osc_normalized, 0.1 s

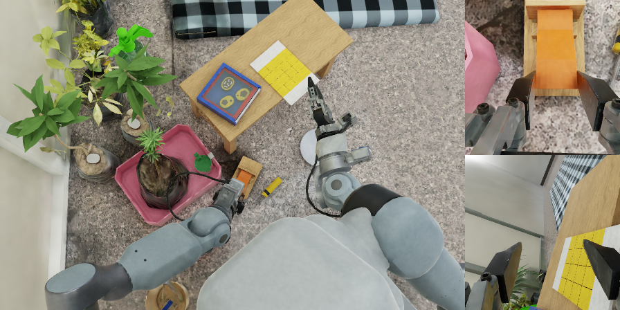R 322 -455 322, 86 -50 -7, -27 -34 -90, 60. L 271 -149 54, 19 -46 -87, -92 -39 0, 36. Camera 96 18 1436, 19 -16 -97, -65 -76 0

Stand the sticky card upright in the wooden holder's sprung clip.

[-0.021, 0.018, -0.051, 0.077, -0.054, -0.011, -0.18, 0.000, 0.000, 0.000, 0.000, 0.000, 0.000, 0.53]
